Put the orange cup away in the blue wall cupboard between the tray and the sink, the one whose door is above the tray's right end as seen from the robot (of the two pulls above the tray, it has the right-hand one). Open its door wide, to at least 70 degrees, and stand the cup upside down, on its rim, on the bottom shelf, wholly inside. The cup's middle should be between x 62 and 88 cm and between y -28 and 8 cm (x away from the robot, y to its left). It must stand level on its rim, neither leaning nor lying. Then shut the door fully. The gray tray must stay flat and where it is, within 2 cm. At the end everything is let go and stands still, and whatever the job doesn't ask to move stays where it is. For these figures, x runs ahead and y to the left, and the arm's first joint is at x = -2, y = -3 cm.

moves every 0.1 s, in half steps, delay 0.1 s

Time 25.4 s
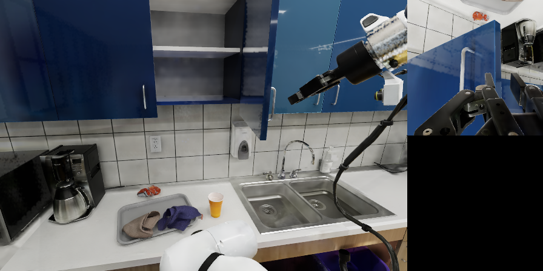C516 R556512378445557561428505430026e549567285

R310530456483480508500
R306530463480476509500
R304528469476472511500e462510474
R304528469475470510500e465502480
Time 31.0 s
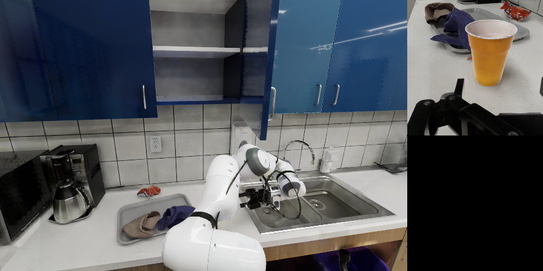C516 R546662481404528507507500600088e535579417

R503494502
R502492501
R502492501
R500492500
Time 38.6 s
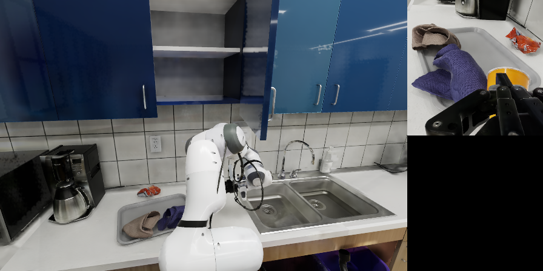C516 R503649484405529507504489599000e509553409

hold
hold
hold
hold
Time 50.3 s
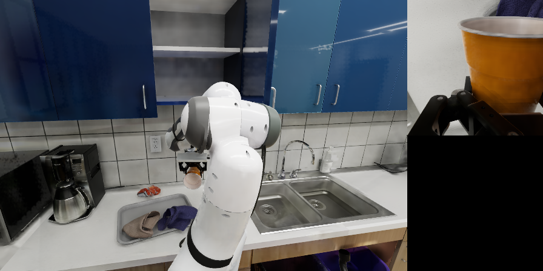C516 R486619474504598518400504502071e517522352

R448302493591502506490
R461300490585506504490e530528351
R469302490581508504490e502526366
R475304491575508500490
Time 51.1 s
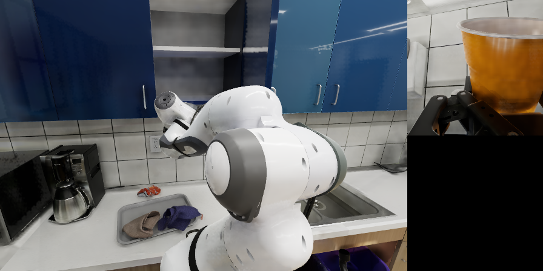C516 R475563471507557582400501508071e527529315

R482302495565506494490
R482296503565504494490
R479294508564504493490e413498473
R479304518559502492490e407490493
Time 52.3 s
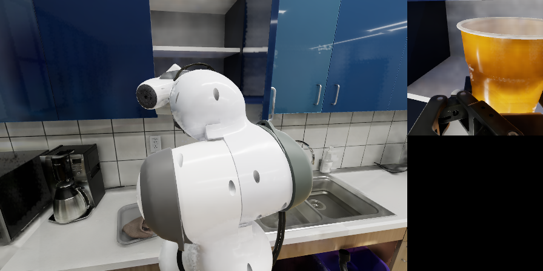C516 R476502473518492598402500518071e507529307

R471488527502492497490
R473488523502492497490
R473490523502492497490
R479492522501494498490
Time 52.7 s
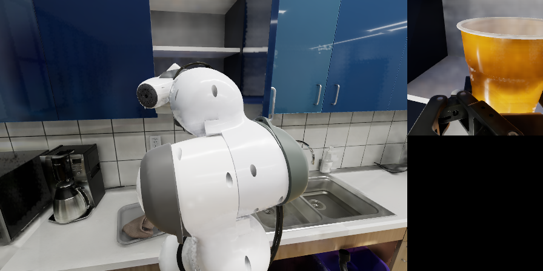C516 R475501475517491598401500517071e507528309

R484496518
R491496511
R495498504
hold
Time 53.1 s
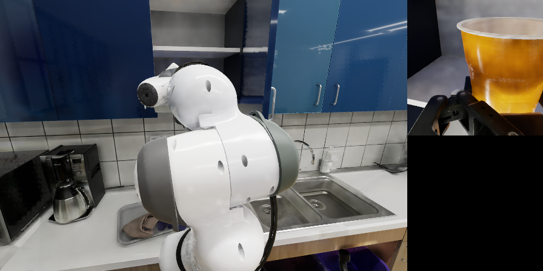C516 R472501478514491599401501515071e505527312

R502500494
R502500494
R502500494
R502500494
R502500494
R502500494
R502500494
R503502495
R502504497
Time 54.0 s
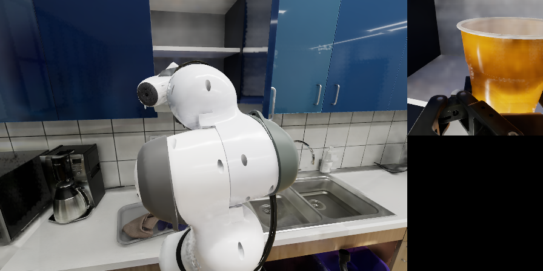C516 R472500478514490599401501514071e505527312

R502506497
R501506498
R501506498
R501506498
R501504498
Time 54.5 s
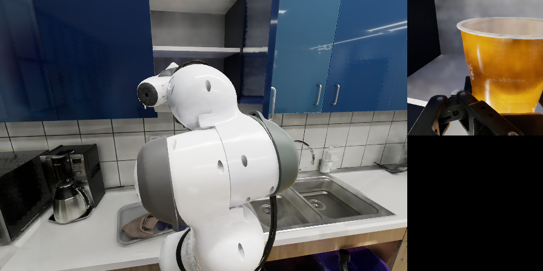C516 R472500477514490599401501514071e505527312

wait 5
R503500514
R506500525
R508500548
R511498569
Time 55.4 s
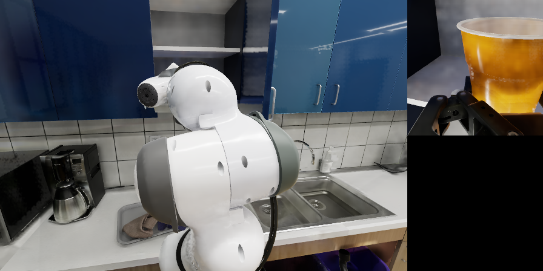C516 R472501478514491599401501515071e505527313

R515494597
R513490617
R514488632
R511488640
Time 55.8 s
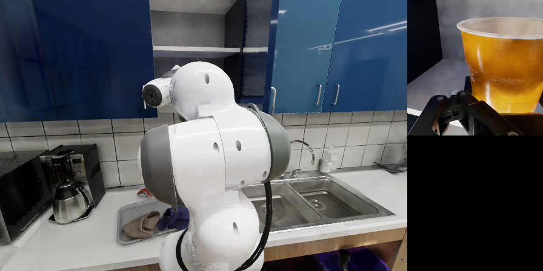C516 R475502487516491598401501516071e504524320

R508488640
R506490636
R505492624503494499490
R502492613503494499490
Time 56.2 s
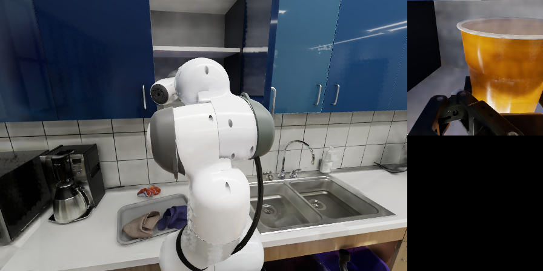C516 R478503503517491598401501517071e504521334

R500496594503494499490
R499500580500494500490
R497508562500494500490
R496512547501494498490
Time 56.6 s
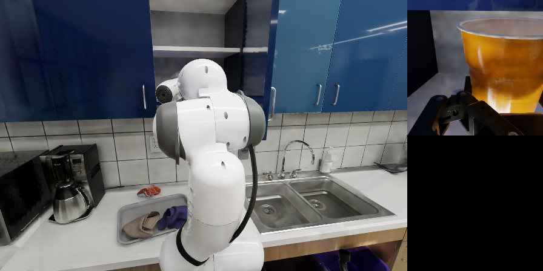C516 R479504513517491598401500517071e503521345

R496514536503494499490
R497514527
R496510521
R497510519
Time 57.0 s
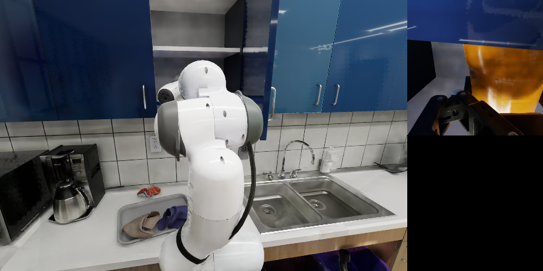C516 R479506516516491598401500516071e503521348

R498508518
R498510518
R498510518
R498510518
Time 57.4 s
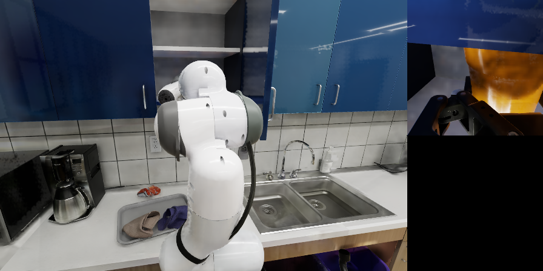C516 R479506516515490598401500515071e503521348

R498510518
R498510518
R498510518
R497510517
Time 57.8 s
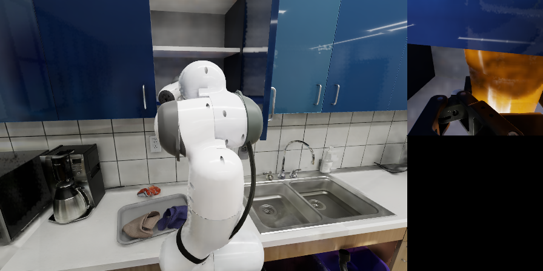C516 R479506517515489598401501515071e503521348

R497510512
R496510510
R495510504
R496510502
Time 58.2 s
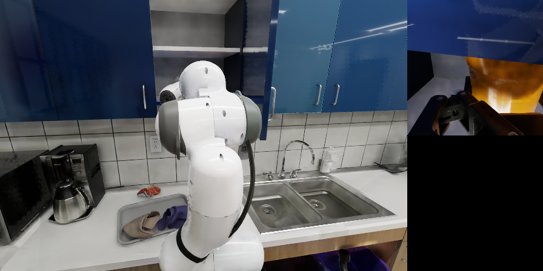C516 R479506519515489598401501515071e503521350

R496510500
R496508500
R496508500
R496508500
R496508500
R496508500
R496508500
R496508500
R496508500497500501518
R496508500497500501518
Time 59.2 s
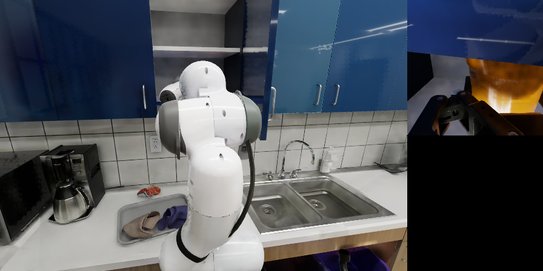C516 R479507519514489598401501515071e503521350

R496508500497500501518
R499502497500500500511
R502484489
R505474484
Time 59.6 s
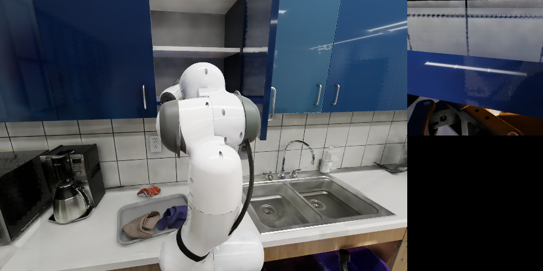C516 R478511521513492599401501513088e503521352

R505474484
R505478484
R504486490
R503496495
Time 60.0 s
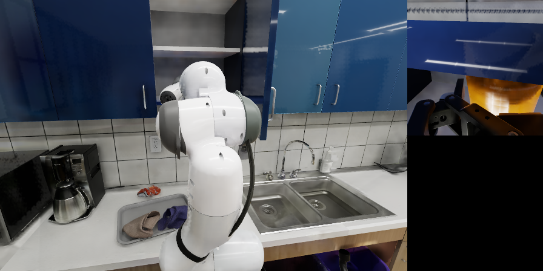C516 R478508519513490599401500513088e503521351

hold
R502506501
R498504489
R496500476
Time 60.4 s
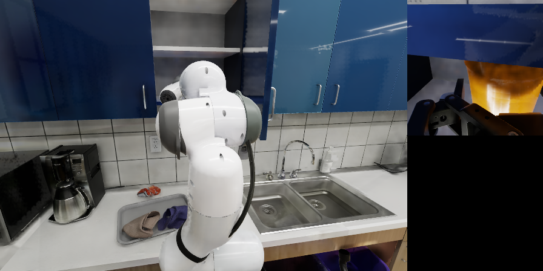C516 R478507519513490599401500514088e503521350

R493498448
R493496422
R493496384499504497500
R494498356498504496500
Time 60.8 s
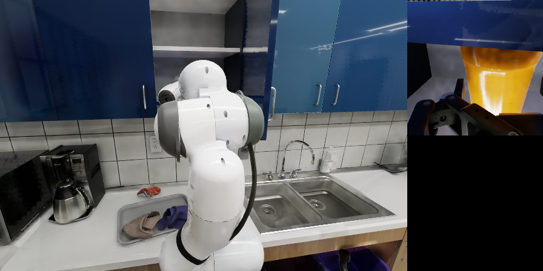C516 R477507513512490599401500513088e503521344

R506494329498508489494
R517492312496510483494
R545486309494514475481
R568482311493516467486
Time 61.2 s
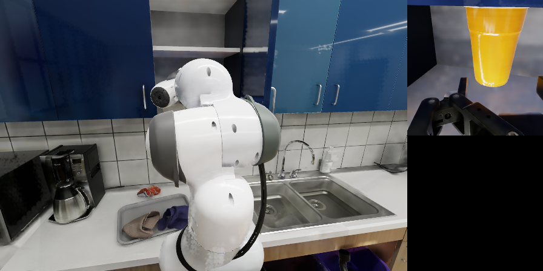C516 R476503492513491599401503514081e505523325

R589476322490516460474
R604472332487516456485
R610470340485516453471
R606468347482514453481
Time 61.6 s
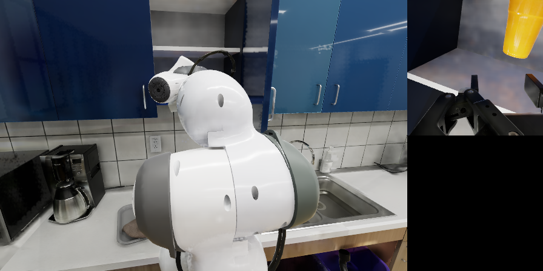C516 R489496467520492598405521521055e508533302

R600470350479512454473
R597470351476512456483
R587472347472510461469
R581472343470508465479
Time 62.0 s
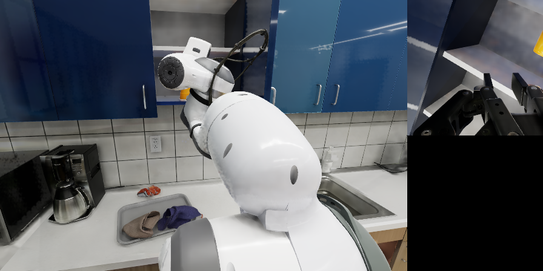C516 R505488446525495597413542525025e519546287

R568476337469504474480
R561474333469502478490
R551472329468496487492
R544470326467490493500
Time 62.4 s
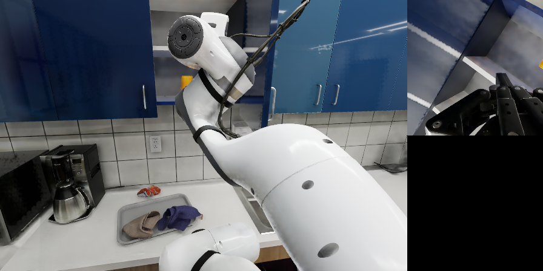C516 R517485422528506596419555520000e534561280

R542476328466480505500e536546492
R543480331465472514500e531530500
R551490348464460523500
R557496365466452528500
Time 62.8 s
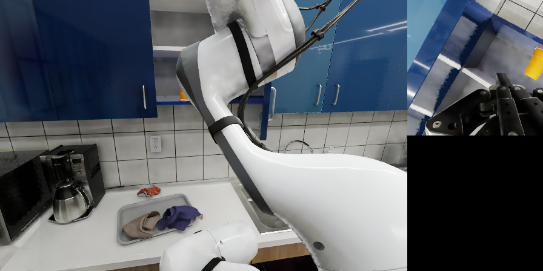C516 R526483397517523596414551503000e541571278

R568504396463442533500
R577510419462434538500
R586512450458430537500
R590510470457428534500
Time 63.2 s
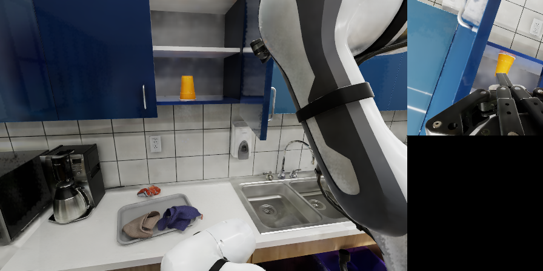C516 R539487381485540590409531472000e551574284

R591502503461432525500
R587490527463436517500
R578480556471442508500e530376651
R569472574477448502500
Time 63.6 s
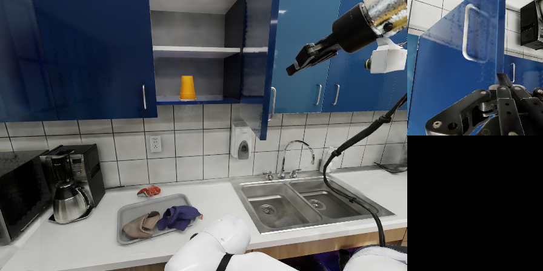C516 R556494382448550569422506437000e564569300

R542464583486458496500
R519460583491468492500
R482458569496478491500
R460460555500486493500
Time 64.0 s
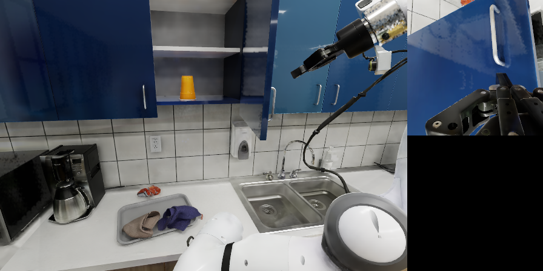C516 R564495398432554550439498421000e570558321

R455464531503494492500
R460470515503498492500
R475472503505502496500
R485474498505502496500
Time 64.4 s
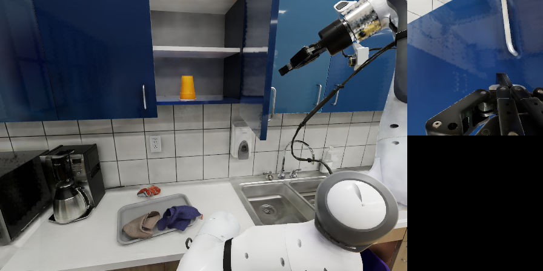C516 R558494406431556545444497417000e569554328

R492478495506504499500
R493478493506504499500
R493478493506504499500
R493480493504502498500
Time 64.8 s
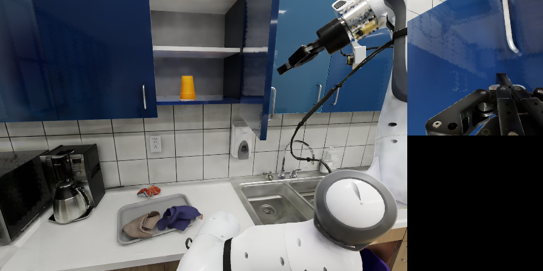C516 R557493406431556545444498417000e568553328

R494484494503504495500
R497488498
R497490501
R500494500
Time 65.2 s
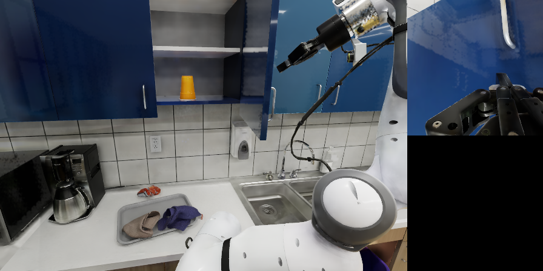C516 R556491405432556547443500418000e567552327

R502496501
R504498500
R504500500
hold
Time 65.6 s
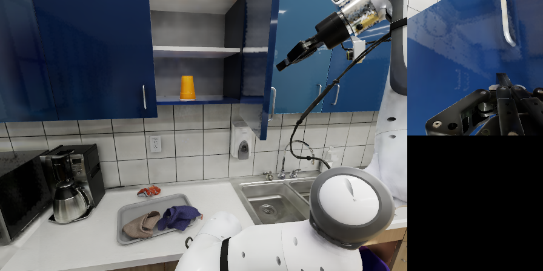C516 R556490405433557548442500419000e566551326

hold
hold
hold
hold
